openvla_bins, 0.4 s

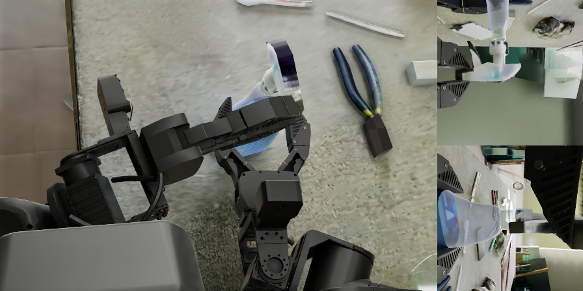R 54 -60 1041, -6 -88 47, 99 1 16, 78. L 78 -39 875, 91 -32 28, 17 -32 -93, 18. Camera 1056, 15 -35 -92

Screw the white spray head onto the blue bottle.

128 128 128 128 128 128 90 126 131 137 128 128 128 0
